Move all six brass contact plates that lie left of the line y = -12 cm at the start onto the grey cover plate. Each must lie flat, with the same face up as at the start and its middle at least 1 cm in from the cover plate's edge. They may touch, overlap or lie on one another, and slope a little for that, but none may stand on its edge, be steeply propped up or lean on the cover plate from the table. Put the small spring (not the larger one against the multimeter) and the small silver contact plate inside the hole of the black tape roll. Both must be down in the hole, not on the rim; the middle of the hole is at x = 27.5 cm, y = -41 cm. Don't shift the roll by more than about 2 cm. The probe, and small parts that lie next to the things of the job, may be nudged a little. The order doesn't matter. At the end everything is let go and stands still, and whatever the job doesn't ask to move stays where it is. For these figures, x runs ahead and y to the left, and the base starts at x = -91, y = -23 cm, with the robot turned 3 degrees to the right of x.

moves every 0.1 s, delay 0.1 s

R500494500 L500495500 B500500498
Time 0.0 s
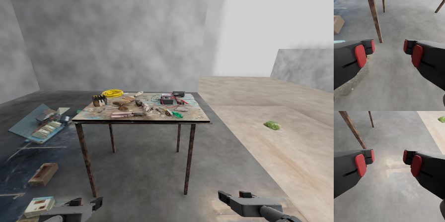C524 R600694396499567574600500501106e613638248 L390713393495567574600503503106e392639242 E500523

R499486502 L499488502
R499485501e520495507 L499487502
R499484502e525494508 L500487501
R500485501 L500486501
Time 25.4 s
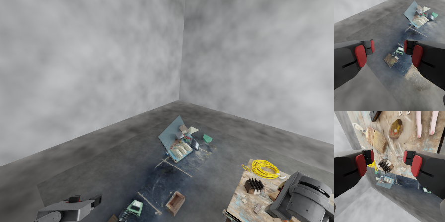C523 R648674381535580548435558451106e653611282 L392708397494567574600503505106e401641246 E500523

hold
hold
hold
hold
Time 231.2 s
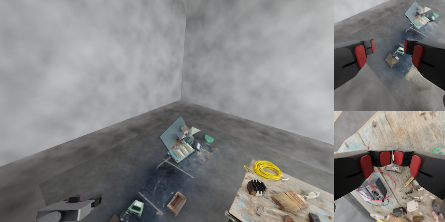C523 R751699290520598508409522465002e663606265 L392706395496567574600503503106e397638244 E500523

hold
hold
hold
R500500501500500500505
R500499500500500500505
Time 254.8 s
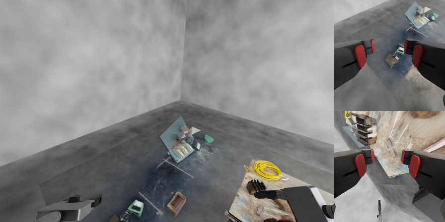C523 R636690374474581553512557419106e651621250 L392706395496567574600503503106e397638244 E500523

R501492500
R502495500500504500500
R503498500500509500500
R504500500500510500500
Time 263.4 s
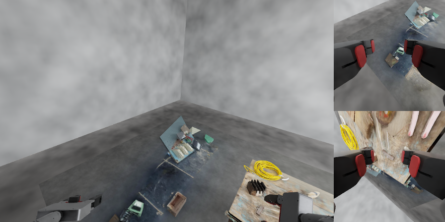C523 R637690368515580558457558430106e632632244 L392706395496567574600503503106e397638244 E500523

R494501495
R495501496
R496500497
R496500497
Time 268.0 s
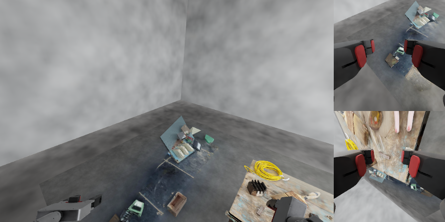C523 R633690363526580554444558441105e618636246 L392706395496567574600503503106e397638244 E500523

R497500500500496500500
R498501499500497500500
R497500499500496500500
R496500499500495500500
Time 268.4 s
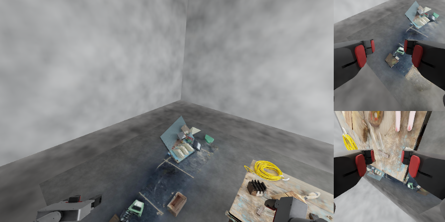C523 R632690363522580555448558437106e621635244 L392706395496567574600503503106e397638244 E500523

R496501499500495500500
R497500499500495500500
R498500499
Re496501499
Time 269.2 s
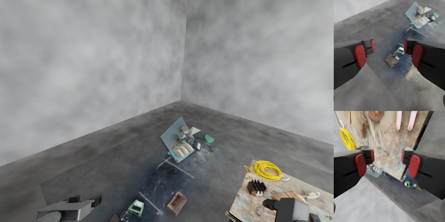C523 R631690363519580557452558434106e622635241 L392706395496567574600503503106e397638244 E500523

R499500499
R498500498
R499497499
R500494499
R499492500
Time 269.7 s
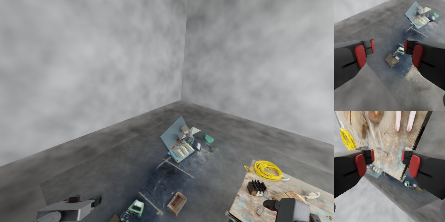C523 R631689362519580556452558434106e622635241 L392706395496567574600503503106e397638244 E500523

R500492500
R495494497501503498500
R490496493501505496500
R488497492501506495500
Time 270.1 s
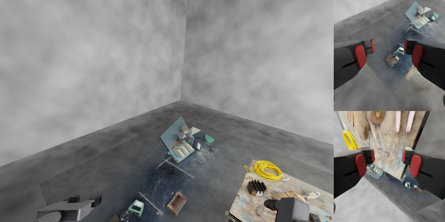C523 R630687361522580556452559435106e619636242 L392706395496567574600503503106e397638244 E500523

R489497492501506495500e472504500
R492497494501505496500
R491498494501505497500
R491497493501506496500
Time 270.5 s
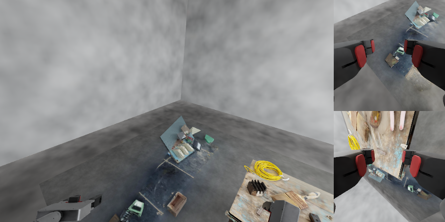C523 R625686357533577555450563441106e609637242 L392706395496567574600503503106e397638244 E500523

R495504494500504496500
R502510496501502497500
R504511496501502498500
R503510496501502498500
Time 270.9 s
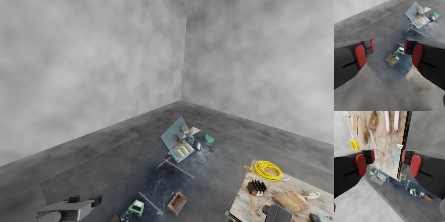C523 R624689355538576553450565443106e606637240 L392706395496567574600503503106e397638244 E500523

R502510497
R502509498501501498500
R503508498
R502506499500501499500
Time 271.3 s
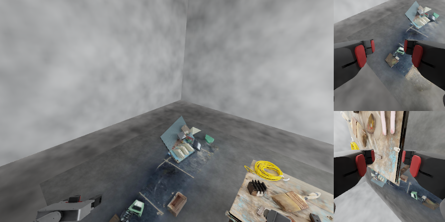C523 R625693353541574553451567445106e606637237 L392706395496567574600503503106e397638244 E500523

R502506499500501499500
R501505499501501499500
R500502500
R501503499
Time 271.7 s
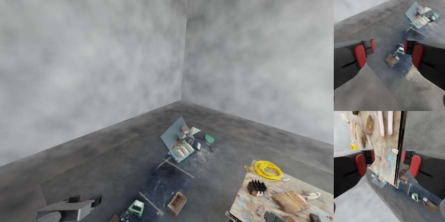C523 R626696353543573553451568446106e606637236 L392706395496567574600503503106e397638244 E500523

R501503499500501499500
R501503499
R501503500
R501503499501501499500
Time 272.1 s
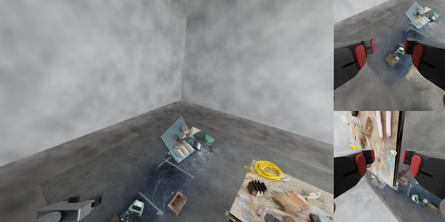C523 R626698352544573552451569446106e606637235 L392706395496567574600503503106e397638244 E500523

R501502499
R501502500
R501503500
R500503500
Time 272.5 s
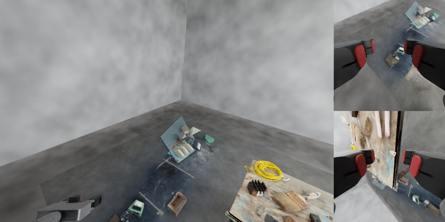C523 R627699352545572553451569447106e606637234 L392706395496567574600503503106e397638244 E500523

R500502499500501499500
R501502499
R501503500e504499500
R501503500501500499500
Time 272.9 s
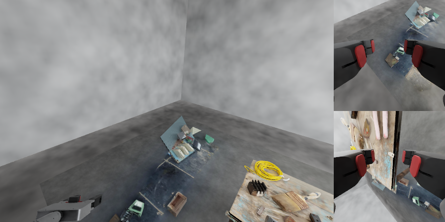C523 R627701351547572552452570447106e606637234 L392706395496567574600503503106e397638244 E500523

R501502499
hold
hold
hold
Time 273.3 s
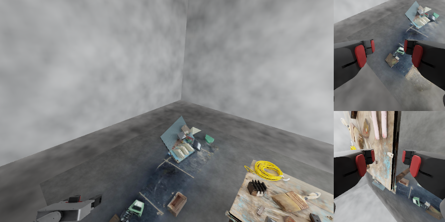C523 R627702351547571552452571448106e607637234 L392706395496567574600503503106e397638244 E500523

hold
R498494502500500501500
R497488504500500502500
R497486504499499502500
R497486504499499502500
R497487504499499503500
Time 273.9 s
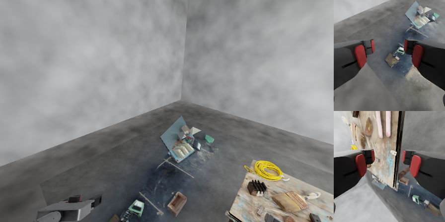C523 R626697352545572552451569447106e606637236 L392706395496567574600503503106e397638244 E500523

R497487504499499503500
R497487504500499502500
R498491502
R498491502499499502500
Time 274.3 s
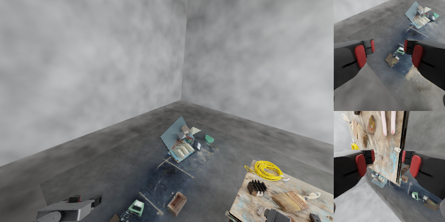C523 R625692354542574552450567446106e606637239 L392706395496567574600503503106e397638244 E500523

R497488503499499502500
R497486504500499502500
R497487503499499503500
R503494505499500503500
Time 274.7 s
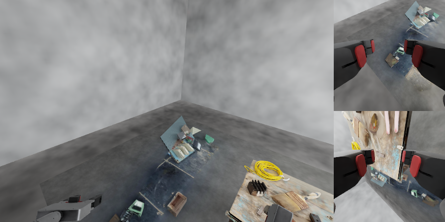C523 R624687355539576552449565444106e605637242 L392706395496567574600503503106e397638244 E500523

R509500507500501503500
R511501507500501504500
R513501507500501504500
R512501507500501503500
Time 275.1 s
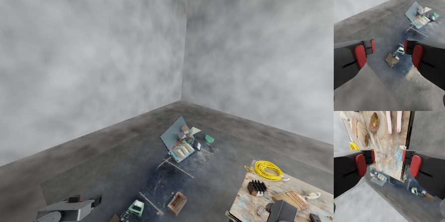C523 R628687357535578551444561444106e607637246 L392706395496567574600503503106e397638244 E500523

R510501506500501503500
R510500506500501503500
R509500505500501503500
R505500504
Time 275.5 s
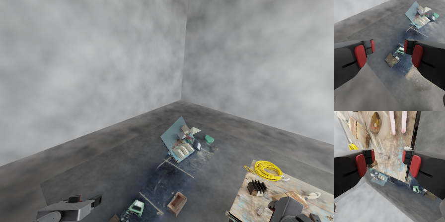C523 R633687360532580551440559445106e610637248 L392706395496567574600503503106e397638244 E500523

R505501503500500502500
R506501503
R505500502500501501500
R503501502
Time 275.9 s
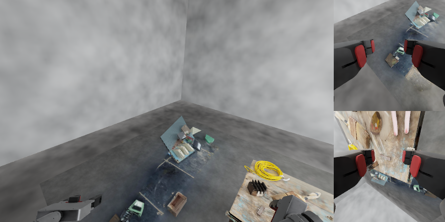C523 R635687361531581551439557446106e612636249 L392706395496567574600503503106e397638244 E500523

R501502502
R500503502
R500505500
R500503500
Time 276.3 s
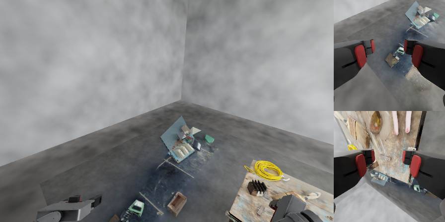C523 R635688363531580551439557446106e612636250 L392706395496567574600503503106e397638244 E500523

R500502499
R499503498
R498503497
R498503497
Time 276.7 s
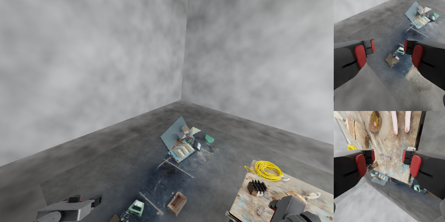C523 R635689362531580551438558447106e612637248 L392706395496567574600503503106e397638244 E500523

R499502498
R498501499500497500500
R497501500500494500500
R497501500500493500500
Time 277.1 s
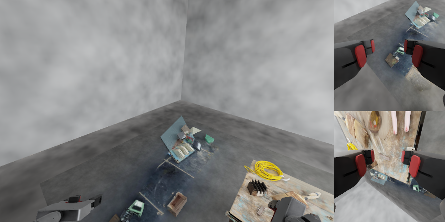C523 R634689362529580552441558444105e612637247 L392706395496567574600503503106e397638244 E500523

R496500500500493500500
R496501500500493500500e503500493
R497501500500495500500e500500495
R498500499499496500500
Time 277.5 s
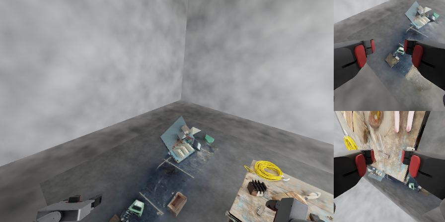C523 R633689362524580555447558439106e616637243 L392706395496567574600503503106e397638244 E500523

R497501499499495501500
R497501499500496501500
hold
hold
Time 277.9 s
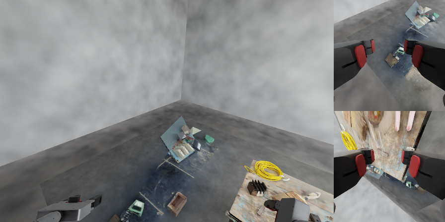C523 R632690362520580556449558436105e617636242 L392706395496567574600503503106e397638244 E500523

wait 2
R499500499
hold
R499497499
R500495499
R500493500
R500491501
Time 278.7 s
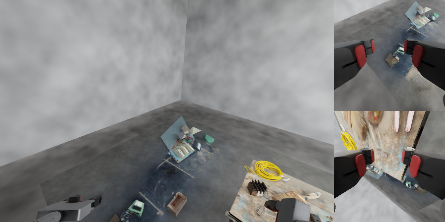C523 R632689361520581555449557435106e617636242 L392706395496567574600503503106e397638244 E500523

R495494496500502497500
R491496492501504495500
R489498491501505495500
R490498491501505495500e475502496
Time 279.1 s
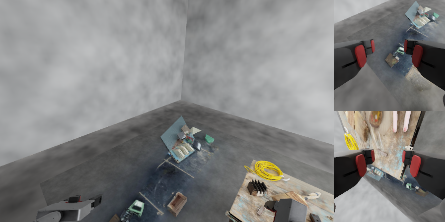C523 R629687359526579555450560437106e613637242 L392706395496567574600503503106e397638244 E500523

R490497491501505495500
R494498494500503497500
R495498496500502498500
R494498495501503497500
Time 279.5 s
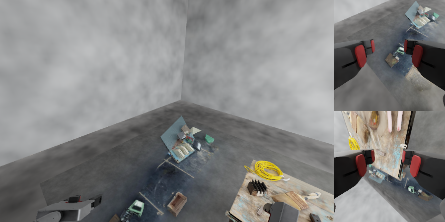C523 R626686356534577554450563441106e605637241 L392706395496567574600503503106e397638244 E500523

R498503495501503497500
R501510496501502498500
R504512497501502498500
R504511497
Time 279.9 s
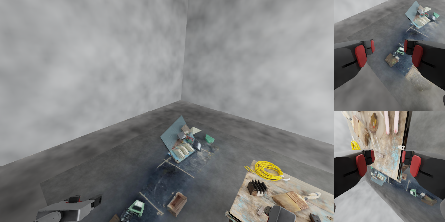C523 R625690353539575553450566444106e604637238 L392706395496567574600503503106e397638244 E500523

R503509497501501498500e507499495
R502508498e507499496
R502508498500501498500
R502507498
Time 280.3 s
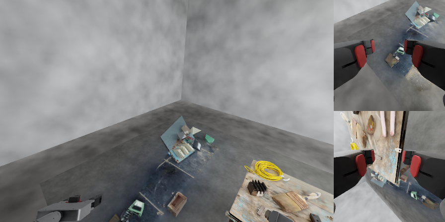C523 R627694352542574553451567445106e605637235 L392706395496567574600503503106e397638244 E500523

R502505499501501499500
R502505499
R501503500
R500502500501501499500
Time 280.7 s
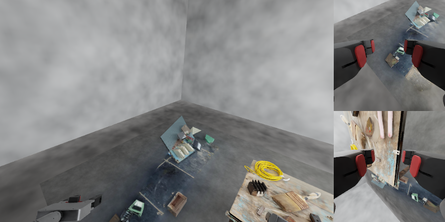C523 R627696352543573553451568446106e606637234 L392706395496567574600503503106e397638244 E500523

R501503499
R501503499
R500503500500500499500
R501503500
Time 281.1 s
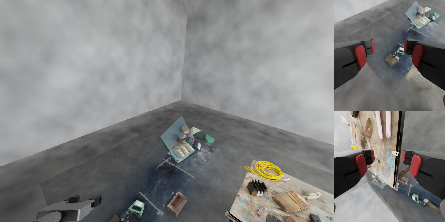C523 R628698351545572552451569447106e606637233 L392706395496567574600503503106e397638244 E500523

R501502500
R500502500501501499500
R501503499
R501502499e505500501
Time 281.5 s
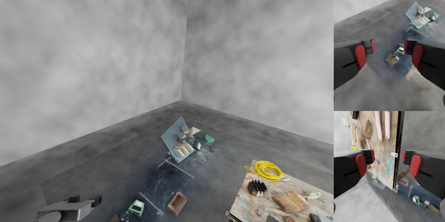C523 R629699351546572552451570447106e606637233 L392706395496567574600503503106e397638244 E500523

R500502500e505500502
R501502500500500499500
R501503500
R501503500
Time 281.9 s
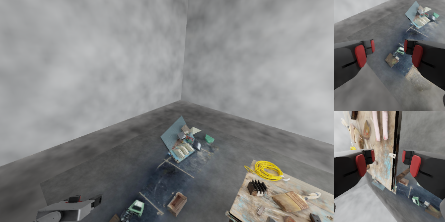C523 R629701350547572552452570447106e607637232 L392706395496567574600503503106e397638244 E500523

R500502500501501499500
hold
hold
hold
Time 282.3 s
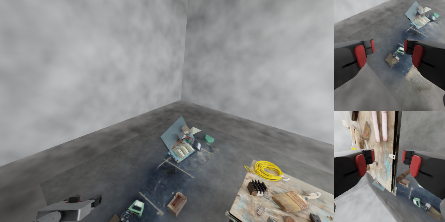C523 R629702350548571552452571448106e607637232 L392706395496567574600503503106e397638244 E500523

hold
R499498501500500500460
R499498501500500500460
R500499500500500500460
R500499500500500500460
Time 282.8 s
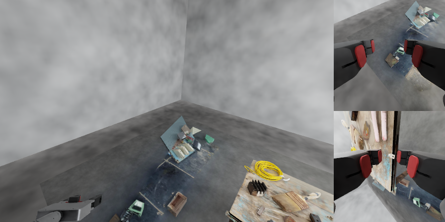C523 R629702349548571552452570448041e606637232 L392706395496567574600503503106e397638244 E500523

R501498500500500500496
R501499500500500500489
R500500500
hold
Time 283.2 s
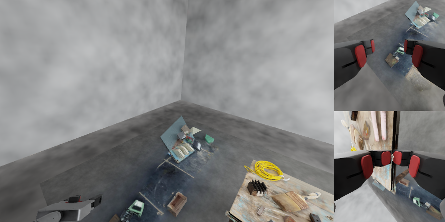C523 R628702350548571552452571448002e606637232 L392706395496567574600503503106e397638244 E500523

hold
hold
R499494500
R499488499
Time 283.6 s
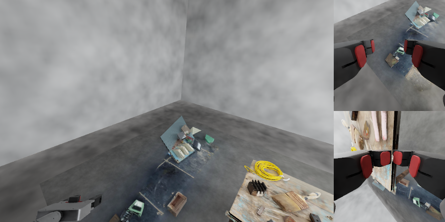C523 R629701350548571552452571448002e606637232 L392706395496567574600503503106e397638244 E500523

R500486500
R499488500
R500487500
R501486500
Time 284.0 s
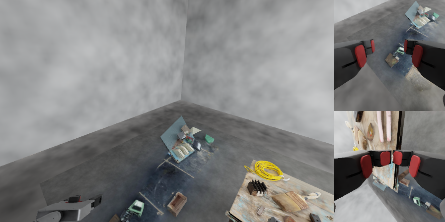C523 R629695349548571552452571448002e605637234 L392706395496567574600503503106e397638244 E500523

R501486500
R500486501
R500486501
R500489500
